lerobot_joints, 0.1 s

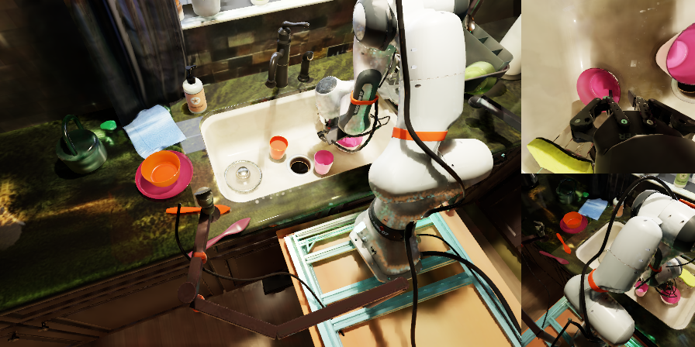R joints 0 39 -9 -132 -71 166 59, 446 -75 -161, 3 -32 -95, -6 94 -32, 41. Camera -244 431 825, 52 -13 -84, -25 -97 0
{"j1.pos": 0.0, "j2.pos": 38.9, "j3.pos": -8.6, "j4.pos": -132.0, "j5.pos": -71.1, "j6.pos": 166.0, "j7.pos": 58.8, "grip.pos": 46}

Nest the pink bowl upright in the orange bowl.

{"j1.pos": 0.2, "j2.pos": 40.3, "j3.pos": -9.2, "j4.pos": -130.9, "j5.pos": -72.0, "j6.pos": 166.7, "j7.pos": 59.8, "grip.pos": 46}
